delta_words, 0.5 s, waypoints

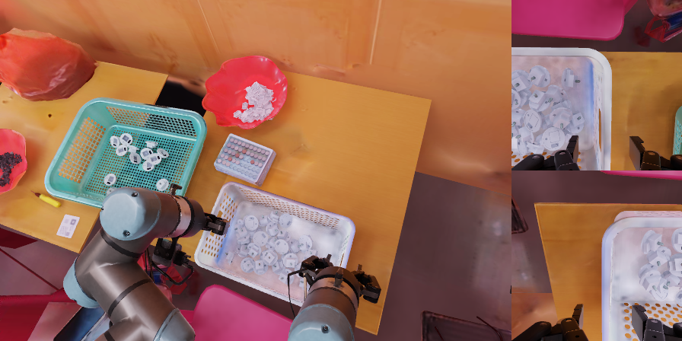R 35 751 102, 16 89 43, -93 -1 36, 56. L -245 753 211, 8 97 22, -93 0 36, 58. Camera 865, -17 91 39, 98 18 0

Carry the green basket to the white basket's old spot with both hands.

R left 89 up 68 away 56 tipaway 0 open 1 L left 107 up 68 away 55 tipaway 0 close 1
